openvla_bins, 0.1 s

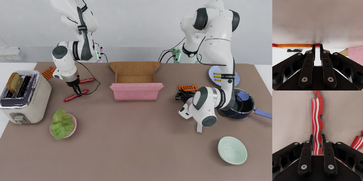R -357 19 1067, -2 58 81, -52 -70 49, 22. L 287 6 1087, -12 -39 91, -99 9 -9, 13. Camera 900, 2 -58 -81

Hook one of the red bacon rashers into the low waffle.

128 129 127 128 128 128 0 128 128 128 128 128 128 1
